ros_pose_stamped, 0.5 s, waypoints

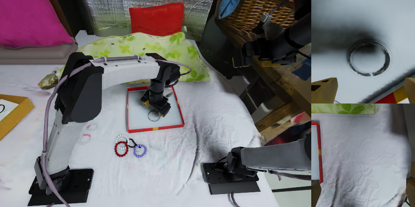R 278 -353 309, 47 0 -88, 1 -100 1, 94. L 271 -30 64, -2 3 -100, -65 -76 -1, 73. Camera -75 -1 556, 61 -6 -79, -5 -100 3
right_pose: {position: {x: 0.2781, y: -0.3532, z: 0.3093}, orientation: {x: 0.970, y: 0.007, z: 0.244, w: 0.001}}
right_gripper: {position: 0.0939}
left_pose: {position: {x: 0.2711, y: -0.0305, z: 0.0639}, orientation: {x: -0.937, y: 0.349, z: 0.016, w: 0.012}}
left_gripper: {position: 0.0728}

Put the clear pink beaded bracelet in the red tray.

right_pose: {position: {x: 0.2782, y: -0.3531, z: 0.3096}, orientation: {x: 0.970, y: 0.007, z: 0.244, w: 0.001}}
right_gripper: {position: 0.0940}
left_pose: {position: {x: 0.2605, y: -0.0073, z: 0.0696}, orientation: {x: -0.934, y: 0.358, z: 0.016, w: 0.006}}
left_gripper: {position: 0.0725}
